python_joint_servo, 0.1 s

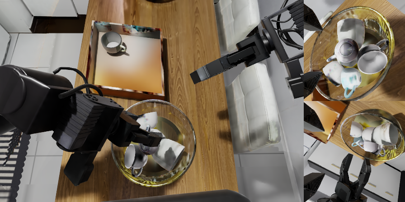R joints -93 -55 76 -86 61 -81 -20, 390 -107 256, -17 81 -56, -48 43 77, 81. L joints -58 47 -56 -131 -32 -53 -74, 293 13 152, 18 -47 -87, 63 73 -26, 80. Camera 146 8 714, 37 -1 -93, -1 -100 1
right.servo_j([-1.616, -0.959, 1.328, -1.501, 1.060, -1.418, -0.352])
right.gripper.move(0.081)
left.servo_j([-1.014, 0.820, -0.980, -2.282, -0.555, -0.921, -1.288])
left.gripper.move(0.080)

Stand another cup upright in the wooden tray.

right.servo_j([-1.691, -0.967, 1.431, -1.516, 1.060, -1.378, -0.396])
right.gripper.move(0.082)
left.servo_j([-1.142, 0.736, -1.100, -2.148, -0.352, -0.919, -1.426])
left.gripper.move(0.081)
